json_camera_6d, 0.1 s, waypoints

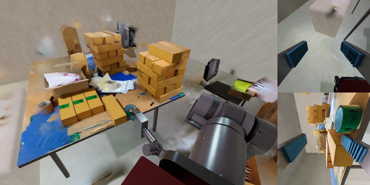R -46 139 903, -49 -51 70, -1 81 58, 74. L -618 656 338, -61 31 73, 57 -47 68, 74. Base. Head -55 35. Camera 735, 0 -82 -58
{"right": {"position": [-0.046, 0.139, 0.903], "rotation": [0.870, -0.278, 0.407, -0.013, 0.813, 0.582], "gripper": 0.074}, "left": {"position": [-0.618, 0.656, 0.338], "rotation": [-0.551, -0.827, -0.112, 0.565, -0.469, 0.679], "gripper": 0.074}, "base": [0.000, 0.000, 0.000], "head": [-0.956, 0.619]}

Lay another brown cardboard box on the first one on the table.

{"right": {"position": [0.005, 0.088, 0.902], "rotation": [0.871, -0.279, 0.404, -0.004, 0.819, 0.574], "gripper": 0.074}, "left": {"position": [-0.618, 0.656, 0.338], "rotation": [-0.550, -0.827, -0.113, 0.564, -0.468, 0.680], "gripper": 0.074}, "base": [0.000, 0.000, 0.000], "head": [-0.951, 0.619]}
